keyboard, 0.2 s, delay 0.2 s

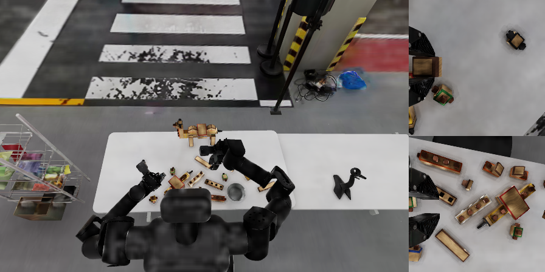R 66 1198 546, -27 96 -3, -16 -1 99, 21. L -258 1328 516, 4 89 46, 76 -32 56, 31. Camera 1429, 1 85 53, 100 -2 0

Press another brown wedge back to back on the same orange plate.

L> d14 r3 s29 k8 q8 l8 x14
